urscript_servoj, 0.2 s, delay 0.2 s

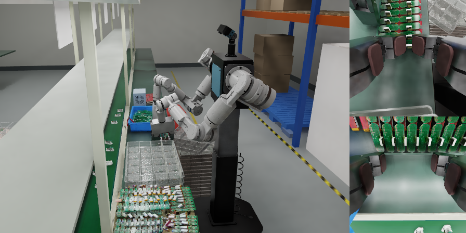R joints 126 -94 63 96 12 -125 32, 458 -345 17, 9 0 -100, 4 100 1, 101. L joints -119 -111 154 -74 -38 73 19, 374 -231 32, -12 -59 -80, -99 3 12, 15. Camera 518 1776 955, -10 -93 -34, -99 10 0
servoj([2.2043, -1.6364, 1.1074, 1.6751, 0.2180, -2.1796, 0.5666]) # right
rq_move(0) # right
servoj([-2.0779, -1.9351, 2.6940, -1.2945, -0.6577, 1.2748, 0.3232]) # left
rq_move(218) # left

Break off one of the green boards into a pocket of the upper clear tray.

servoj([-2.0734, -1.9371, 2.6968, -1.3012, -0.6523, 1.2793, 0.3144]) # left
rq_move(217) # left
